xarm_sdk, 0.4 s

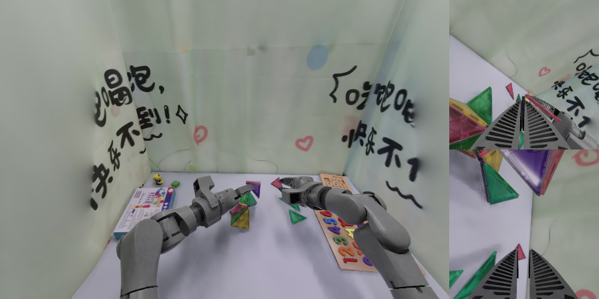R 464 -211 78, 83 25 -51, 51 6 86, 21. L 389 -66 129, 68 -70 -22, -24 -49 84, 4. Base. Camera -120 24 584, 87 0 -50, 0 -100 0
right.set_servo_cartesian([464.2, -211.4, 78.3, 120.5, -4.2, 104.2])
right.set_gripper_position(152)
left.set_servo_cartesian([388.9, -66.4, 128.5, 104.5, -30.3, 36.7])
left.set_gripper_position(26)
base.move(0.0, 0.0, 0.0)

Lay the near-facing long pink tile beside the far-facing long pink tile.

right.set_servo_cartesian([437.2, -193.8, 104.7, 122.1, -8.8, 111.7])
right.set_gripper_position(159)
left.set_servo_cartesian([388.7, -66.8, 128.5, 102.7, -27.0, 38.5])
left.set_gripper_position(0)
base.move(-0.2, -0.1, 0.0)
